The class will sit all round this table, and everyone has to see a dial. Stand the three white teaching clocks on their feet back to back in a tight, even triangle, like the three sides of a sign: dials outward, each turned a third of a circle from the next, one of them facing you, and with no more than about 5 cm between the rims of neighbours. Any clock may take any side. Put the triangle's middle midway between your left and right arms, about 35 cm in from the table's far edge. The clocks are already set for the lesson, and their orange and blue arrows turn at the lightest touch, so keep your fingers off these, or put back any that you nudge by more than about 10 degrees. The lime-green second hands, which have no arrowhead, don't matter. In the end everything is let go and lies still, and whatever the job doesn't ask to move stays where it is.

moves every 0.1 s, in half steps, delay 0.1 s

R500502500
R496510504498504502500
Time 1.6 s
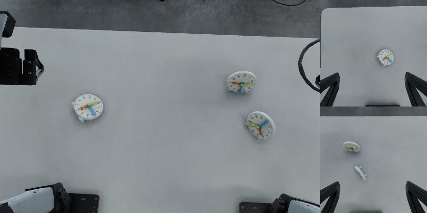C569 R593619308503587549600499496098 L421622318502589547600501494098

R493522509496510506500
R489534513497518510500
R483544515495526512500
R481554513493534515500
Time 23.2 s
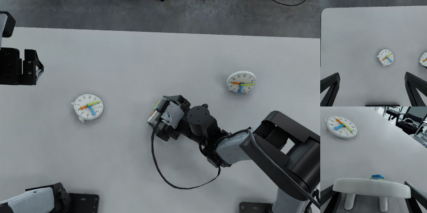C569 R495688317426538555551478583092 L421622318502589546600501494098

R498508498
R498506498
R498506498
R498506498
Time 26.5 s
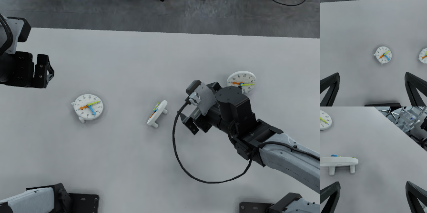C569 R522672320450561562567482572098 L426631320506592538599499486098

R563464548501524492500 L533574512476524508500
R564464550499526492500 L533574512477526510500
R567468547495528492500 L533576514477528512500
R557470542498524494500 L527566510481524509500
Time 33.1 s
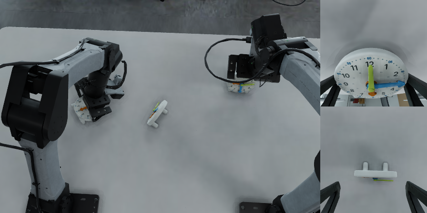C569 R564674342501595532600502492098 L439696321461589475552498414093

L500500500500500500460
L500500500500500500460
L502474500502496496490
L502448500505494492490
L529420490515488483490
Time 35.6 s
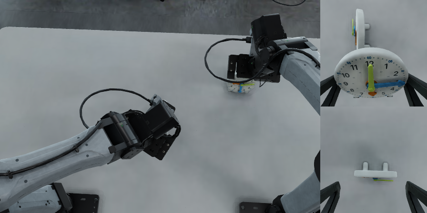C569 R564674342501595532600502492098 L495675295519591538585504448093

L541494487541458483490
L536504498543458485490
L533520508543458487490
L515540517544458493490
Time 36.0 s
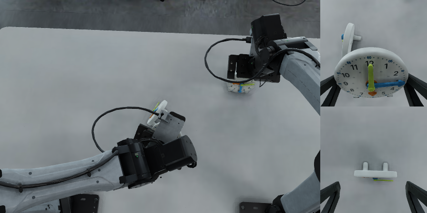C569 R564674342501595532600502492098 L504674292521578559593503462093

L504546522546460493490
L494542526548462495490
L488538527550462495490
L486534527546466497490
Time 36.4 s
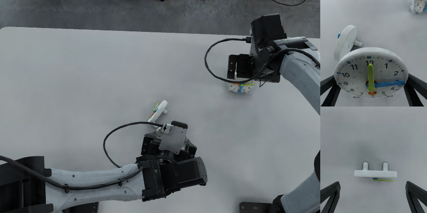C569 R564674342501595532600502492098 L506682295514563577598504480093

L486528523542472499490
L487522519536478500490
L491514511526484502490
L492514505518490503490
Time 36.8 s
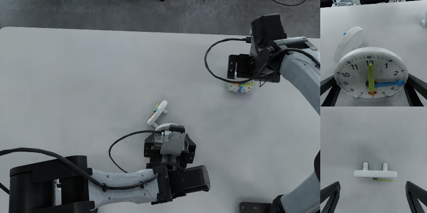C569 R564674342501595532600502492098 L505685299505549587600504492093

L496516502512494503490
L500520502508498503490
L498526500506498504490
L496528500504498506490
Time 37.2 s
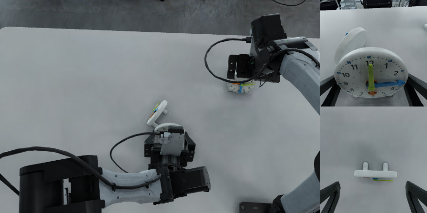C569 R564674342501595532600502492098 L505686299504547588600502494093

L492524499505498508490
L494518498505500508490
L494514498505500508490
L494514498505498508490
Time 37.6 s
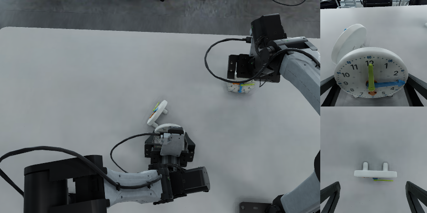C569 R564674342501595532600502492098 L505688299504547588600502494093

L494512498505498508490
L494512498505498508490
L496508498502500506490
hold
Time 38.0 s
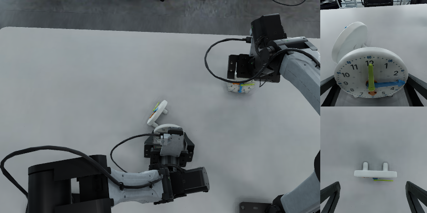C569 R564674342501595532600502492098 L504689300502546589600505495093

hold
hold
hold
hold
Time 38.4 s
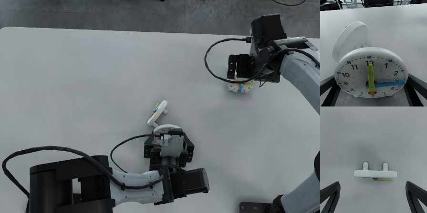C569 R564674342501595532600502492098 L504689299502545589600505495093

hold
L502500500500500500514
L502500500500500500506
L502500500500500500505
hold
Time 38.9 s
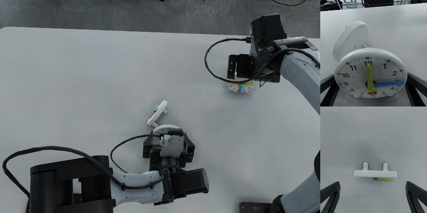C569 R564674342501595532600502492098 L504689299502545589600506495097

hold
hold
L504482500500500494500
L504464500501500492500
L506438502503500484500
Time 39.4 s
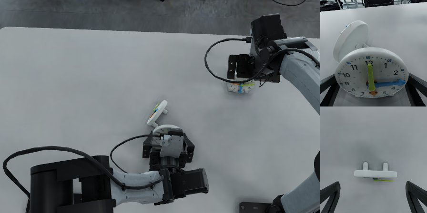C569 R564674342501595532600502492098 L503690299501545589600508495097

L510412501504500474500
L510396501504500468500
L506396502504500468500
L486404507492500476500
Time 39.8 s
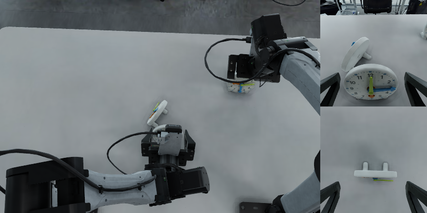C569 R564674342501595532600502492098 L504677299506543590600496495097

L465412510481500485500
L467424512475500486500
L461436519471500484500
L453448517467504488500
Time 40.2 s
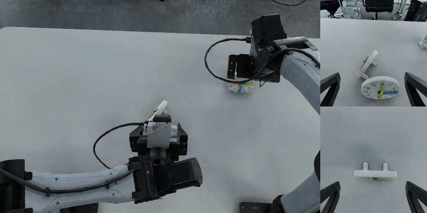C569 R564674342501595532600502492098 L496666301505551586600494497097

L441454518465506492500
L469464510473508492500
L471464510473510492500
L459464511470510496500
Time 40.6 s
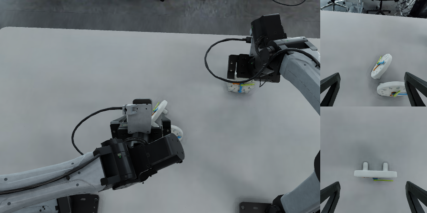C569 R564674342501595532600502492098 L486661304503563577600495500097

L443454516468510496500
L470456508477510492500
L470460506478514494500
L459462509472514498500
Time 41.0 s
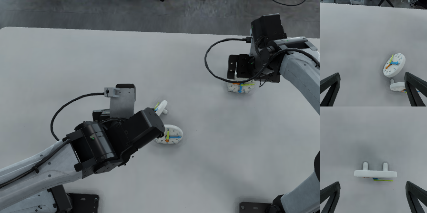C569 R564674342501595532600502492098 L476657306501574567600498501097

L447454514472512498500
L473456510481514493500
R500498500 L480462505483516493500
L480468503486516495500
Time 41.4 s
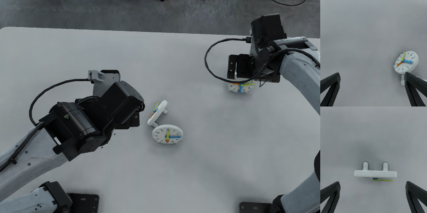C569 R564674342501595532600502492098 L466653308498583556600502501097

L478466505487514493500
L484470505491514493500
L488472505493512492500
R498496500 L494474502494510494500
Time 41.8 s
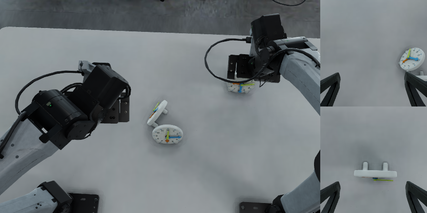C569 R564674342501595532600502492098 L461650310498586550600504498097

L494474502496510494500
L496478504495508492500
L494482504496508494500
L494482504496506494500
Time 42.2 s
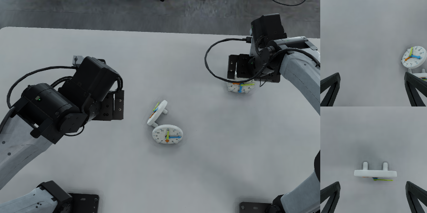C569 R564674342501595532600502492098 L458648310498588548600504497097

L500484504498506494500
L504486504499506492500
L508488501499506492500
L506488502499504492500
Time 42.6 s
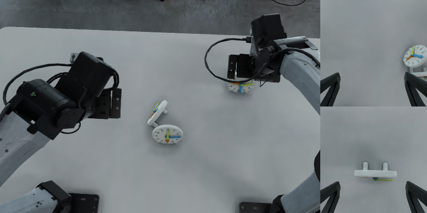C569 R564674342501595532600502492098 L458648310498589546600505495097

L506488502501504492500
L506488502501504492500
L506488502502504494500
L506488502502502494500
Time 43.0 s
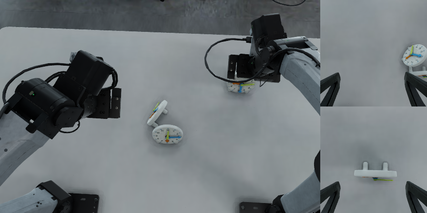C569 R564674342501595532600502492098 L458647310500589546600503494097

L504492502
L500496500
hold
hold
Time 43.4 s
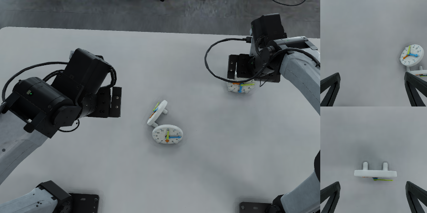C569 R564674342501595532600502492098 L459647311502589546600502494097

hold
hold
hold
hold
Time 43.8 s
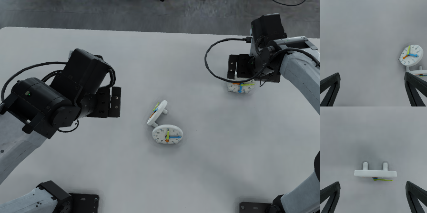C569 R564674342501595532600502492098 L458646310502589546600501494097

hold
R504516500496502500500
R506534500490506501500
R504552500486504499500
R504564498484504497500
R504562496486504497500
R504546498490504499500
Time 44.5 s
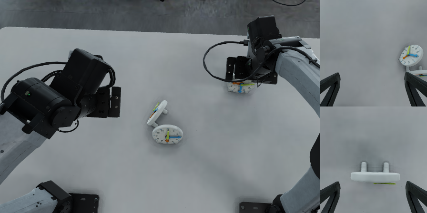C569 R564680342502597526600501492098 L458646310502589546600501494097

R504540500492502501500
R504540498492502501500
R504540498492502499500
R504540498492502499500
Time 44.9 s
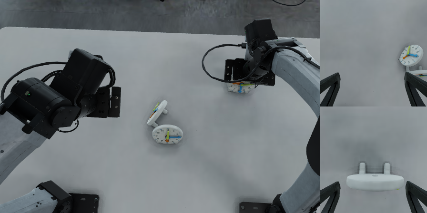C569 R564683342502597524600500491098 L458646310502589546600501494097

R504538498492502499500
R504538498492502499500
R504536498492502499500
R504528500
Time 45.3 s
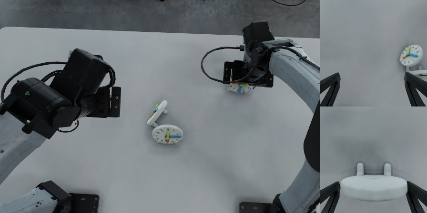C569 R564687342503598521600499491098 L458646310502589546600501494097

R502522500
R502516502
R502514502
R502516502
R502516502
R502514500
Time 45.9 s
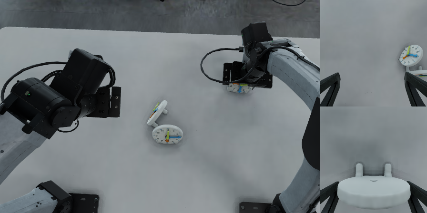C569 R564688342503598519600499491098 L458646310502589546600501494097

R502508500
hold
hold
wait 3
R500502498500500500460
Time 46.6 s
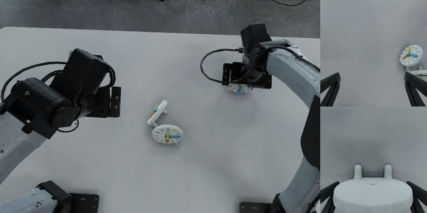C569 R564689342503598519600499490098 L458646310502589546600501494097

R500502498500500500460
R500502498500500500460
R500502496500500500460
R502502496500500500460
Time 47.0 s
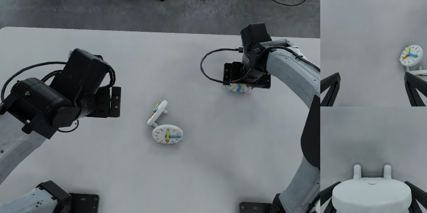C569 R564689342503598520600499490093 L458646310502589546600501494097

R497482492498488500490
R493462488498478500490
R475452484500462500490
R457444485506452502490
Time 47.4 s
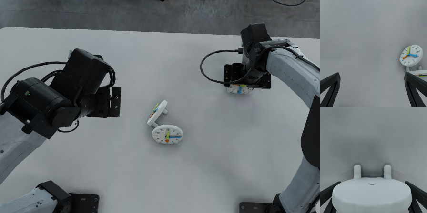C569 R564689340502599515600498496093 L458646311502589546600501494097

R445444484510446503490
R432448479510440503490
R432460471508438503490
R437474462504438502490
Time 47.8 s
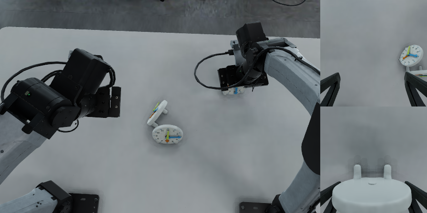C569 R556684338497598518598499521093 L458646311502589546600501494097

R441480458502440502490
R441480458502440502490
R443478460504440502490
R445478460504438502490
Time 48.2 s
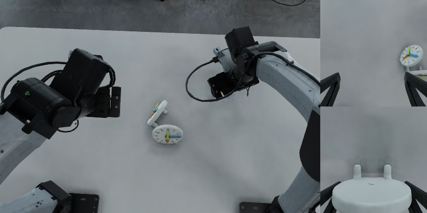C569 R548684333492598516588500547093 L458646311502589546600501494097

R447480460504438502490
R449480459502438502490
R451480459502438504490
R451480461502438504490
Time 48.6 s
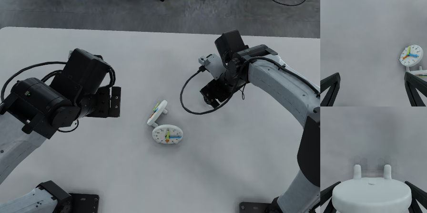C569 R542684329488599512572500569093 L458646311502589546600501494097

R451480463504438504490
R451480463504438504490
R454482465504438504490
R456482467502438504490
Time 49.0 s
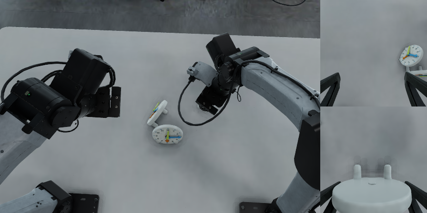C569 R536684325485598508551501586093 L458646311502589546600501494097

R456484471502438504490
R454484475504436506490
R453486481504436506490
R453490483502436506490
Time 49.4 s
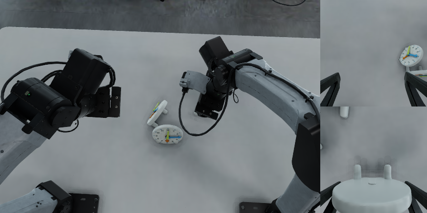C569 R531684322483598504525501597093 L458646311502589546600501494097

R455494483502438506490
R457498481502438506490
R457496481500438506490
R457496483500436504490
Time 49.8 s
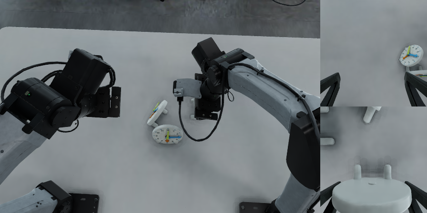C569 R527685319482598499498501600093 L458646310502589546600501494097

R457498483502436506490
R459498483502436506490
R461498481500440506490
R461498483500446506490
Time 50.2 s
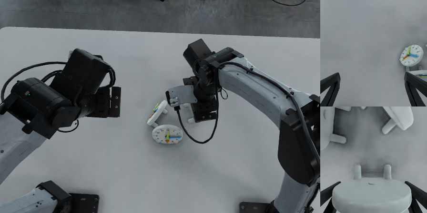C569 R523686317483598493471502596093 L458646310502589546600501494097

R465498484500456506490
R471500488500470506490
R475504490500480504490
R479508491500488504490
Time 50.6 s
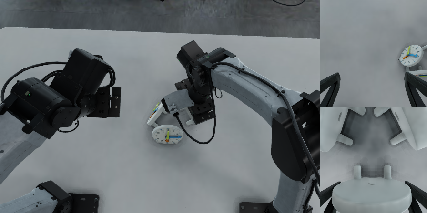C569 R520687316483598491457501590093 L458646310502589546600501494097

R479510489500490504490
R481512489500492504490
R487512485496492502490
R491512481494492500490
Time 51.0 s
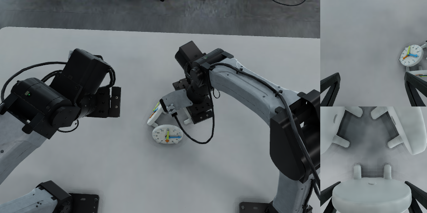C569 R519688317482598493456499590093 L458646310502589546600501494097

R493510478494492500490
R493508480494492500490
R493506480496492500490
R493506480496492500490
